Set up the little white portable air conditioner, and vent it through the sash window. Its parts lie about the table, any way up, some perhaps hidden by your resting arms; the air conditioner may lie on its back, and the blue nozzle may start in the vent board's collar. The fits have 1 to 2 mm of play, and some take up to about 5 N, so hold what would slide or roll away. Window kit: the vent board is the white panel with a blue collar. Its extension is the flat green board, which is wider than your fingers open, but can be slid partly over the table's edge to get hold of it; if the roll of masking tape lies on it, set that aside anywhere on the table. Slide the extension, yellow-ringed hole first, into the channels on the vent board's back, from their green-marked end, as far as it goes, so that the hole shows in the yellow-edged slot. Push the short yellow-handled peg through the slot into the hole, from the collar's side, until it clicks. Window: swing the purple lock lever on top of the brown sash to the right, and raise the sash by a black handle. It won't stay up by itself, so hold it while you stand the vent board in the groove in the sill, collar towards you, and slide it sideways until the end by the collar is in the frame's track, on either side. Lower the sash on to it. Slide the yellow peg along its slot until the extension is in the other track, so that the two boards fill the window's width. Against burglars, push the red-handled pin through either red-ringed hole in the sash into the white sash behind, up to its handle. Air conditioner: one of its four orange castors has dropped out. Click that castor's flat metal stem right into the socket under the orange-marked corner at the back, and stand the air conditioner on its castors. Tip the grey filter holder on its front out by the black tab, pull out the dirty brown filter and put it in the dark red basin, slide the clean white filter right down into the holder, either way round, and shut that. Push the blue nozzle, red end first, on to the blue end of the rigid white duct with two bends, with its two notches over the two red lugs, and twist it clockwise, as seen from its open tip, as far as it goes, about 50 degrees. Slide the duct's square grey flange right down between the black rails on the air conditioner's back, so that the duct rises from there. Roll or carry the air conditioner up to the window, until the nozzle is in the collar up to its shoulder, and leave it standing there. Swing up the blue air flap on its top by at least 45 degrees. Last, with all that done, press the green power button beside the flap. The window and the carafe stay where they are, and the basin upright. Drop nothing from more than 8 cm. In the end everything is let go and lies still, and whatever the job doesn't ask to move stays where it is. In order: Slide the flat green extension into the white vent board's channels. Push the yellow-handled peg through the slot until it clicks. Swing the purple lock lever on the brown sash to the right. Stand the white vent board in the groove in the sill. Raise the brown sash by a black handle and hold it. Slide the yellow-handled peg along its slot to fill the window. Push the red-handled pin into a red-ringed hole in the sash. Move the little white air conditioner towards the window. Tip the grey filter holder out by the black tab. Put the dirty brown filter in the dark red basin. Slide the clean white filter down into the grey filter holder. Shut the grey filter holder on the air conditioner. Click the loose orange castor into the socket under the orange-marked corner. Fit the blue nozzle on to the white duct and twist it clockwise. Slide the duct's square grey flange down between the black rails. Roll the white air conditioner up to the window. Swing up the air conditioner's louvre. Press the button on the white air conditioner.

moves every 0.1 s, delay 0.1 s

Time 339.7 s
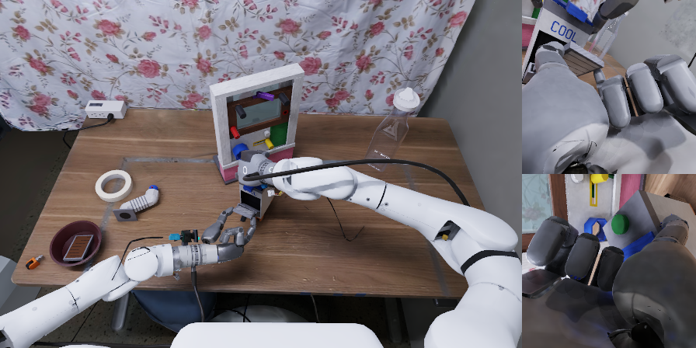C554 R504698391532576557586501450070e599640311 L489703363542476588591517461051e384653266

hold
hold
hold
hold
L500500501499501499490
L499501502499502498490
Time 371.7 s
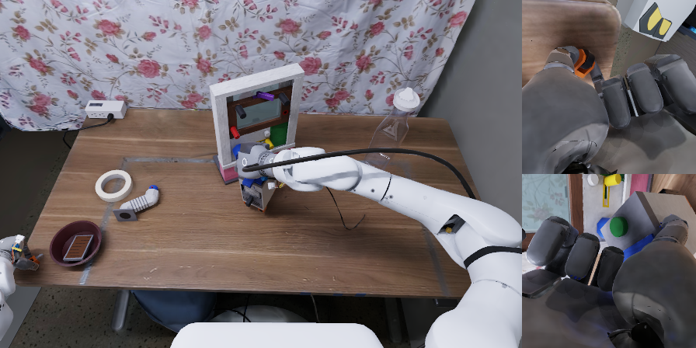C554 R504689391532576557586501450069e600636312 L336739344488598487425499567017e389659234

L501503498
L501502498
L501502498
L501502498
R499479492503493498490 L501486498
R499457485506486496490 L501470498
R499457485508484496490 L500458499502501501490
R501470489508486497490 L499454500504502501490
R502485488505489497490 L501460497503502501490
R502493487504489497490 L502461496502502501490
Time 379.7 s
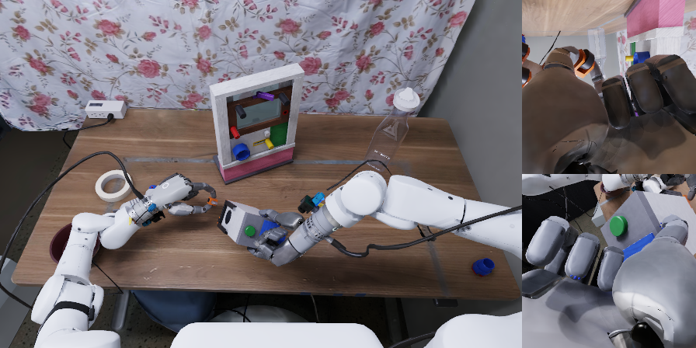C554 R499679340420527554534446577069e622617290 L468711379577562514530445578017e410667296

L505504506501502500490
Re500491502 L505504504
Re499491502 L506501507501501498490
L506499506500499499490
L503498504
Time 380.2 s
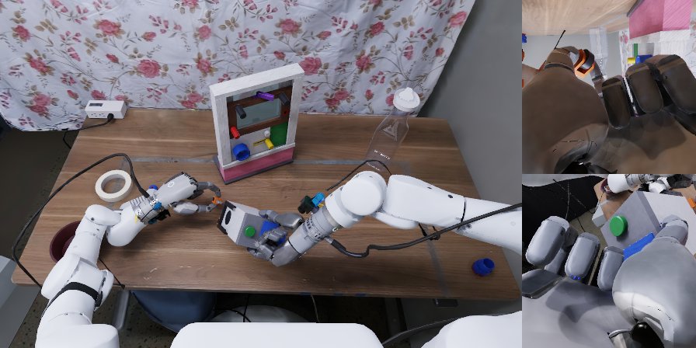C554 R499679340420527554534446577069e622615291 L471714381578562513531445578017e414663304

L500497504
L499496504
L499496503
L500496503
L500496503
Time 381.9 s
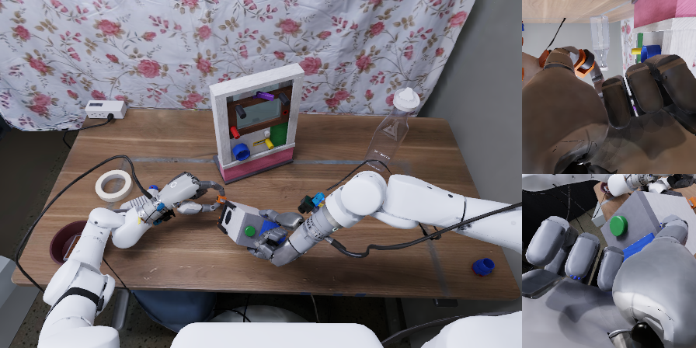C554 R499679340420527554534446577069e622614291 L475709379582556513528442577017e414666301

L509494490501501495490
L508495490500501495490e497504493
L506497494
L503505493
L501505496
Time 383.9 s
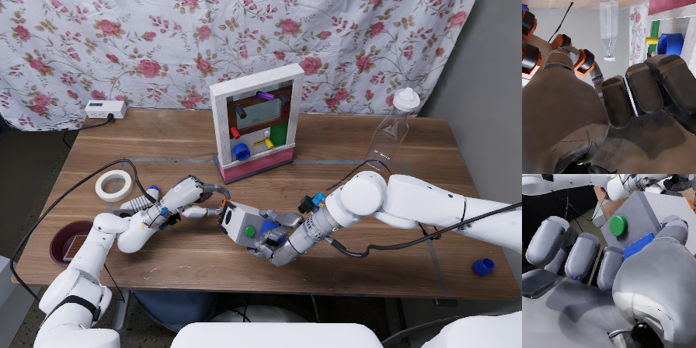C554 R499679340420527554534446577069e622614291 L479705374586550510526440575017e413668297

hold
hold
L501497499
L502495497
L502496495
L502497493
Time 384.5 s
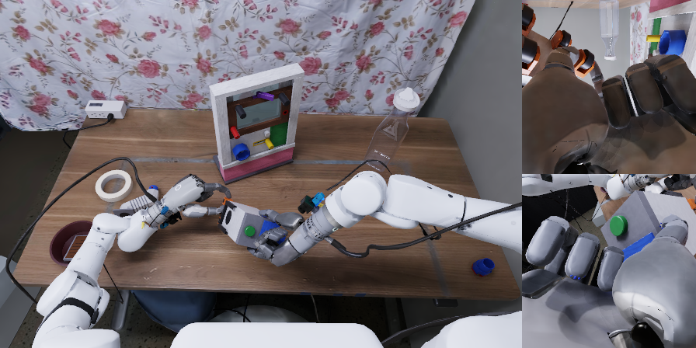C554 R499679340420527554534446577069e622614291 L480704374586550510526439575017e412668296

L502497493
L502497494
L502496494
L502496494
L503495493e489498490
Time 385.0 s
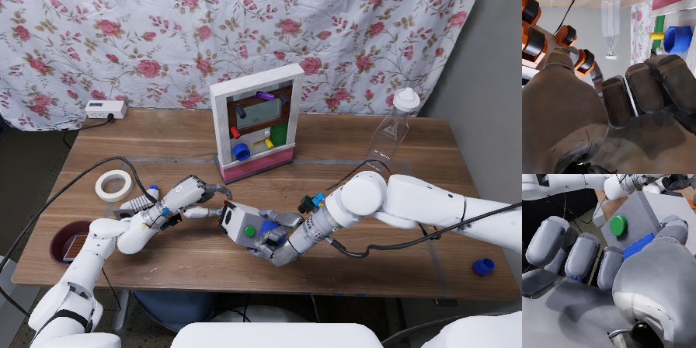C554 R499679340420527554534446577069e622614291 L480702372586550510526440575017e409670291

L503495493e489497491
L504497492
L504498494
L500500500500500500490
L500500500
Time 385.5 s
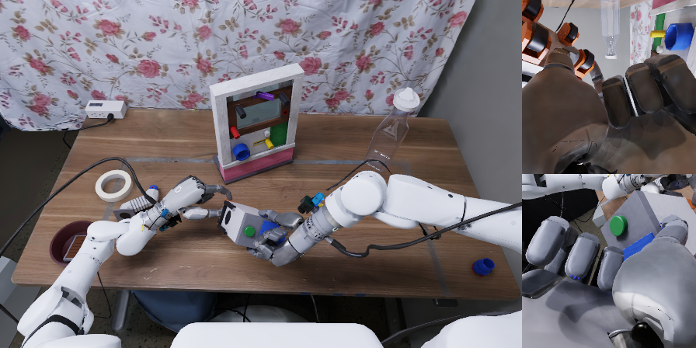C554 R499679340420527553533446577069e622614291 L480701371585551511526440575017e406669288

hold
hold
hold
hold
L500498499
L501498498
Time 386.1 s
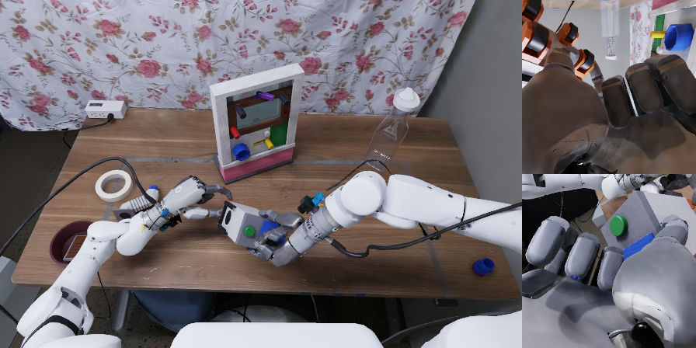C554 R499679340420527554534446577069e622614291 L481701371585551511526440576017e406669288

L501498498
L501497498
L502497497
L502496497
L503496497
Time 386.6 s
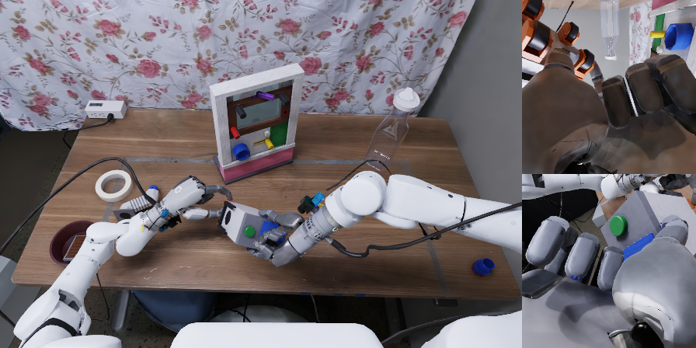C554 R499679340420527554534446577069e622614291 L480701370585552512526440576017e405669286

L503496496e495496501
L503496497e496496502
L503497496
L504497497
L504497497
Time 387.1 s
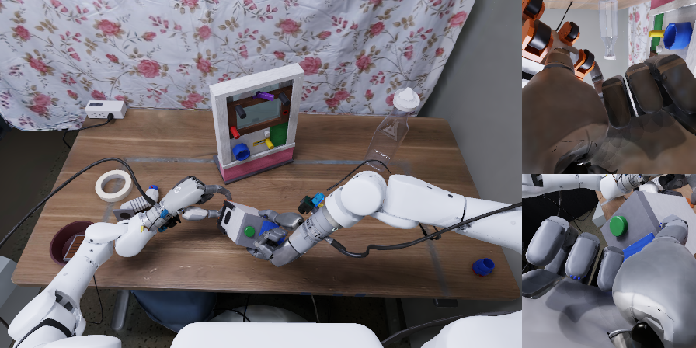C554 R499679340420527553534446577069e622614291 L480701370585552512525440576017e403668286

L504497497
L504497497
L504497497
L504497497
L503498498
L503499498
L503499499
L502500500
L502501500
L501501501
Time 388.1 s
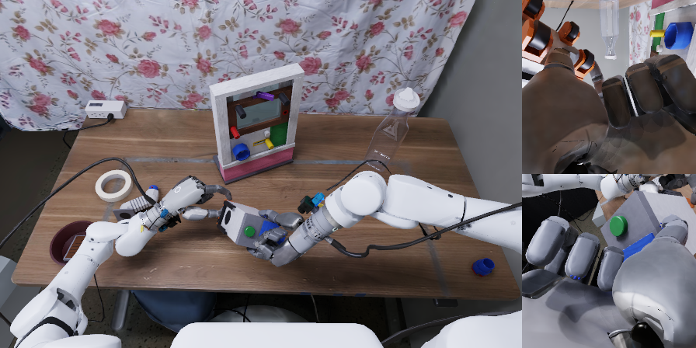C554 R499679340420527554534446577069e622614291 L480701370585551512526440576017e404668287

hold
hold
hold
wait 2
L501502501
L500502501
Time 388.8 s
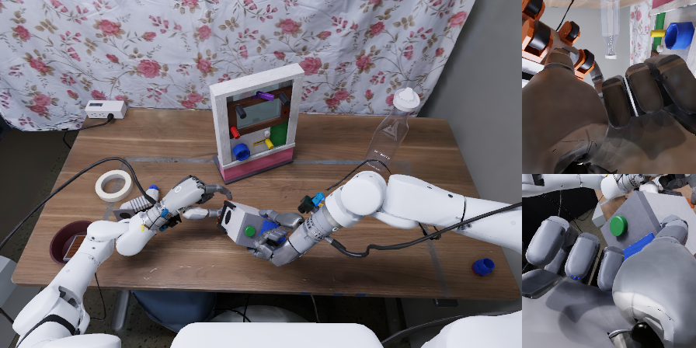C554 R499679340420527554534446577069e622614291 L480701371585551511526440576017e404668288

L500502501
L500502501
L500502501
L499502501
L499502500
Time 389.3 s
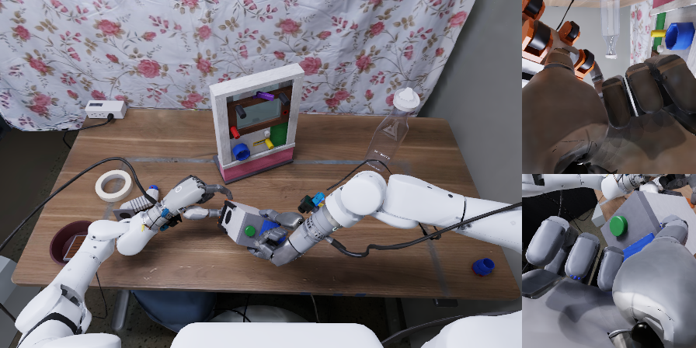C554 R499679340420527554534446577069e622614291 L481701371586550511526440575017e405668288

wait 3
L500501500500500500514
L500500499500500500513
L500500499500500500511
L500499498
L501499498
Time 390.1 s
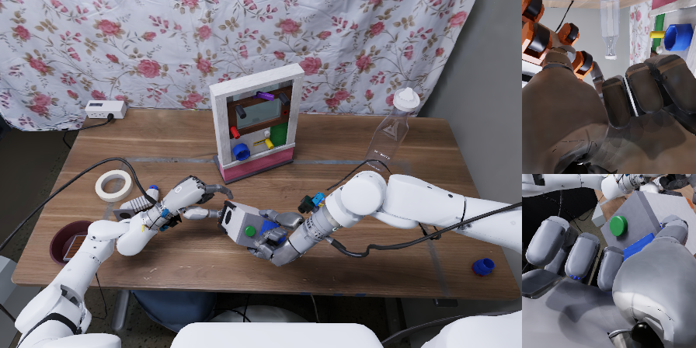C554 R499679340420527554534446577069e622614291 L480702371585551511526440576024e405668288

L501499499
hold
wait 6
L488493499
L475488497
R502503504495506500490 L466485498
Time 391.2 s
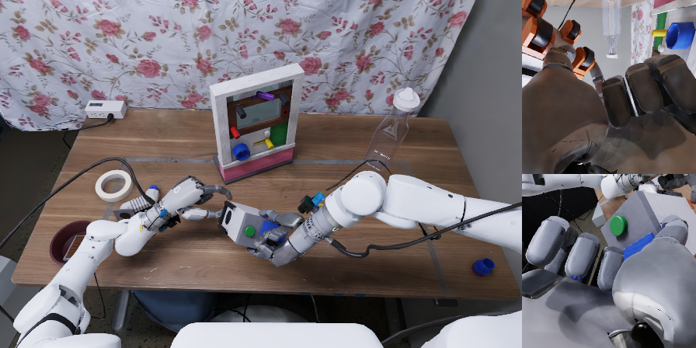C554 R499679340420527554534446577069e622614291 L478700370586550510526440575024e404668288

R504506508489512500490 L466485498
R504507510487514499490 L479491499
R504506511488514499490 L491496501
R504505511489514500490
R504506511489514500490
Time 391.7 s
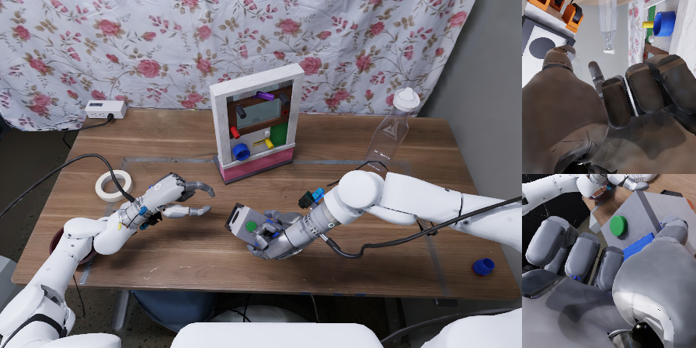C554 R501682343433539563550462577069e621614293 L468695369586550511526440575024e399664287

R504507511488514499490e495495509
R504507511488514499490e495495510
R504506511488514499490
R504507511488514499490
R504506511488514500490
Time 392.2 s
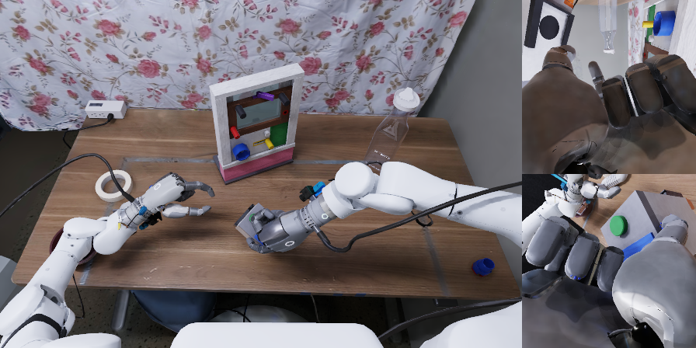C554 R503686347450554568570479568069e619613296 L468695369586550511526440575024e399664287

R504506512488514500490
R504507511488514499490
R504507510488514499490
R504506510488514500490 Le497496502
R504507511488514500490 Le497496502
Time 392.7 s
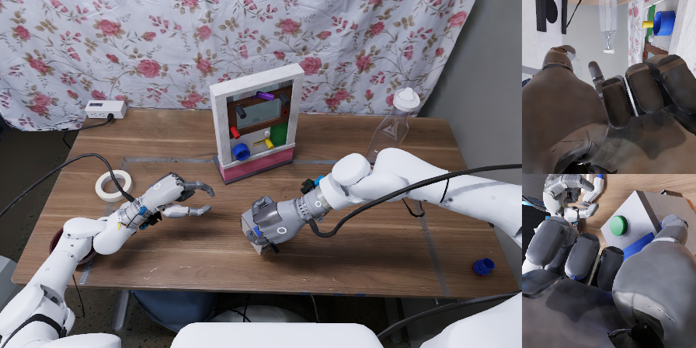C554 R505689352468569565586492551069e616613300 L468695369586550511525439575024e399664287

R504507511487514500490 L501502499
R504507510487514500490
R502509508492509500490
R501511504497503500490
R499511500498501500490
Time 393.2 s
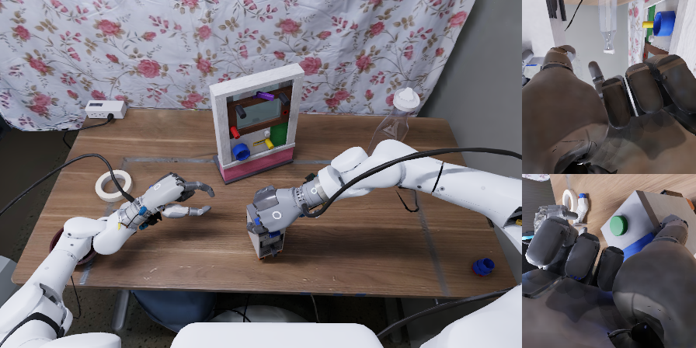C554 R507693357481580557595500532069e614614304 L468695369586550511526440575024e399663287

R499510498
R498507498498501500490
R499507498
R498508498
R499509498
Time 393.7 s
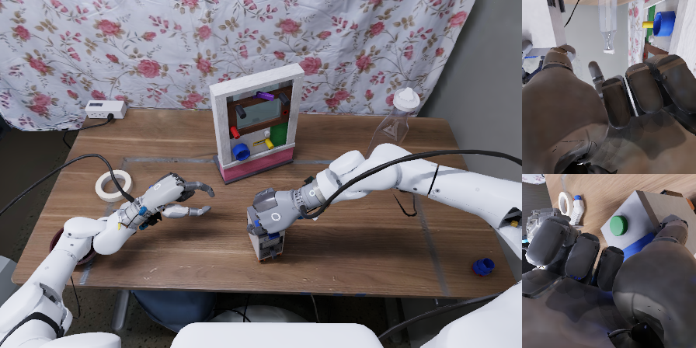C554 R507697357482581556595500530069e613616304 L468695369586550511526440575024e399663287

R498505497
R498502497
R499502497
R499502497
R499502496
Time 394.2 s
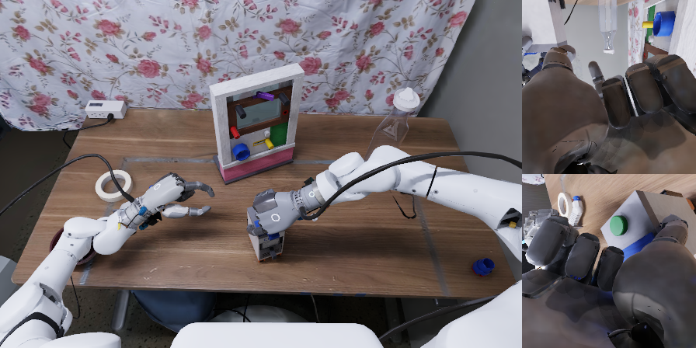C554 R507698358482581556595500530069e613616304 L468695369586550511526440575024e399663287

R499502497
R499502497
R499501498
R500501498
R500501498
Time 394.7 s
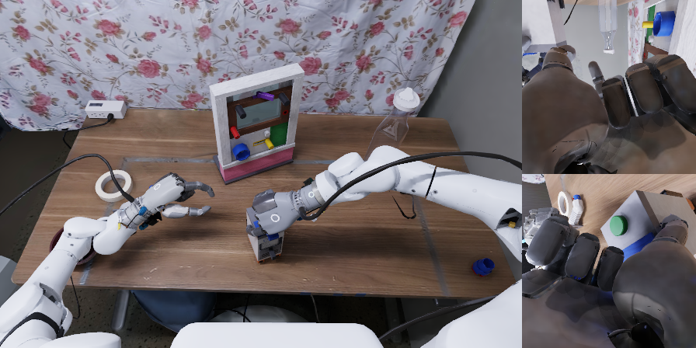C554 R507698357482581556595500531069e613617305 L468695369586550511526440575024e399663287

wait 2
R501501499500500500519
R501501500500500500519
R501500500500500500517
R502498503
R501498504
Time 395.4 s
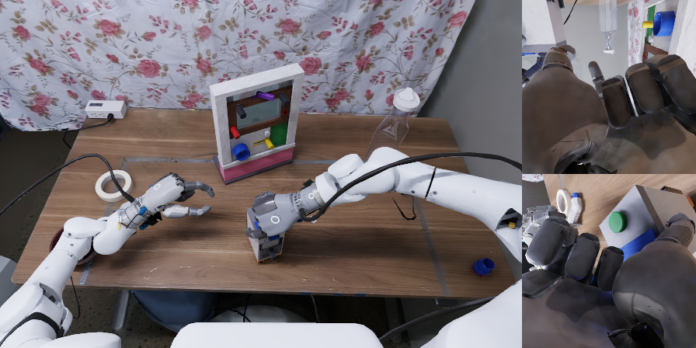C554 R507698356481581555595501531082e613617304 L468695369586550511526440575024e399663287

R501498503
R501498503
R501498503
R501498503
R501499503
R501499502
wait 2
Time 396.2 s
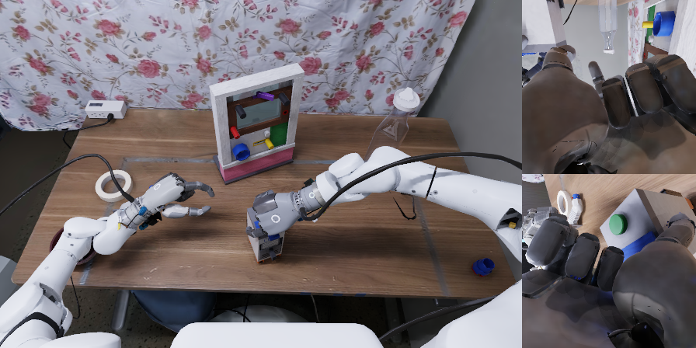C554 R507698357482581556595500531082e613616304 L468695369586550511526440575024e398663287

hold
hold
R503488492 L497495511500497505534
R505476483 L494489521500494511534
R505473483 L494489519500494512518
R505474486502500502500 L494489519500494513500
